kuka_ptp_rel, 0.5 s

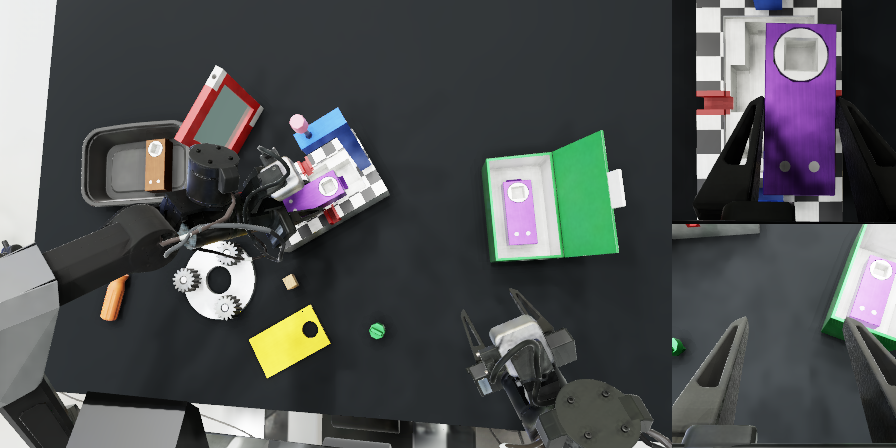R joints 15 46 -21 -14 6 -12, 261 -258 176, 74 35 -58, 43 -90 0, 55. L joints -41 112 -92 12 -2 29, 411 -6 95, 31 -57 -76, -88 -48 0, 40. Camera 299 -196 730, 11 22 -97, 2 -97 -22

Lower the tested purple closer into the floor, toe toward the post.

R: GRIP(56.1)
L: PTP_REL {A1 1.96, A2 2.91, A3 0.15, A4 -3.24, A5 -1.54, A6 0.83}
L: GRIP(0.0)
